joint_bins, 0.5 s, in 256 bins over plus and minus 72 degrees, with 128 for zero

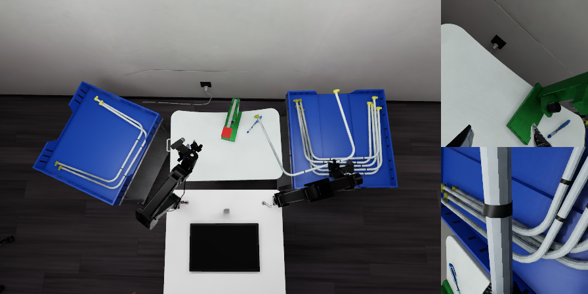R joints -75 108 69 -46 -45 -1, 198 -611 142, 68 10 -73, -69 -25 -68, 13. L joints -37 58 55 -32 -28 -59, 310 175 315, 81 -5 -59, 33 -79 52, 44. Camera 6 3 1712, 20 1 -98, -3 -100 -2

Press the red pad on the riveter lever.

135 112 112 120 128 123 0 126 173 195 87 150 81 36
